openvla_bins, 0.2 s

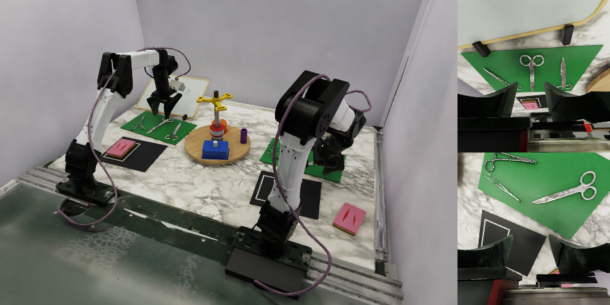R 280 54 971, -19 31 93, 98 11 16, 86. L -293 -171 1273, 2 76 65, 87 31 -39, 65. Camera 673, 0 -80 -59

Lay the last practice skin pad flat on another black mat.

138 139 114 119 142 137 255 128 128 128 128 128 128 192
